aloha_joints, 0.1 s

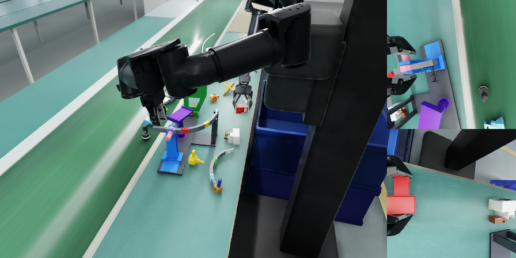R joints 88 -107 -14 -107 -15 -11 12, 144 -315 21, -8 49 -87, 99 15 -1, 58. L joints -79 36 -98 -77 169 55 74, 411 147 198, -19 -3 -98, -11 -99 5, 37. Camera 52 989 788, 21 -79 -57, -97 -26 0
[-1.385, 0.633, -1.708, -1.345, 2.952, 0.956, 1.287, 0.34, 1.536, -1.859, -0.248, -1.864, -0.254, -0.189, 0.204, 0.55]

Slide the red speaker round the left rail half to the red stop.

[-1.383, 0.617, -1.731, -1.300, 3.065, 0.847, 1.347, 0.34, 1.536, -1.859, -0.248, -1.864, -0.254, -0.189, 0.204, 0.43]
